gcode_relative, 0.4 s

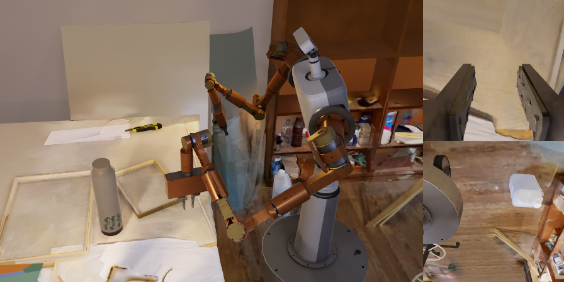R 436 -456 -97, -31 -1 -95, 1 -100 1, 84. L 636 347 88, 1 -1 -100, -96 -27 0, 23. Base. Camera 607 1621 1246, -4 -82 -56, -100 5 0

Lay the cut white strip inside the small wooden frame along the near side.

T2 G91 G1 X-48.7 Y-39.8 Z-27.7 A0.1 B0.4 C-0.4 S21.8
